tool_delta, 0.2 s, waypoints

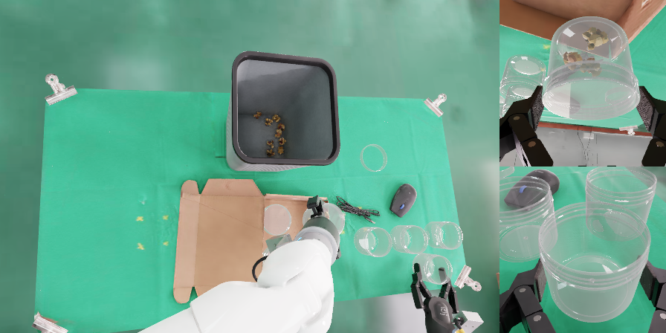R 713 824 -127, 16 32 94, 99 0 -16, 79. L 340 703 5, 51 84 19, -36 0 93, 83. Camera 850, 21 96 18, 98 -21 0

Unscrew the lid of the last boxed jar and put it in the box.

R499499501500500499518 L499500500500501499483
